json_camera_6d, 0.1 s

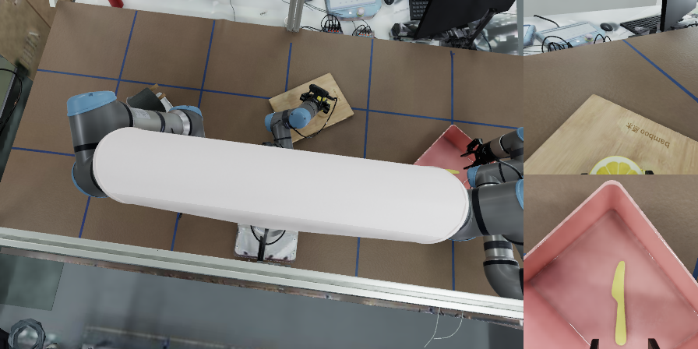R 840 -52 1487, -18 26 95, 7 97 -25, 50. L 267 -349 1660, 40 -43 81, 85 51 -15, 57. Camera 1581, 1 -25 -97
{"right": {"position": [0.840, -0.052, 1.487], "rotation": [0.981, -0.021, 0.195, 0.070, 0.966, -0.248], "gripper": 0.050}, "left": {"position": [0.267, -0.349, 1.660], "rotation": [0.342, -0.745, -0.573, 0.848, 0.507, -0.153], "gripper": 0.057}}

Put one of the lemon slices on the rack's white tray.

{"right": {"position": [0.840, -0.053, 1.487], "rotation": [0.980, -0.021, 0.195, 0.070, 0.966, -0.248], "gripper": 0.050}, "left": {"position": [0.184, -0.423, 1.663], "rotation": [0.116, -0.887, -0.447, 0.971, 0.195, -0.136], "gripper": 0.035}}
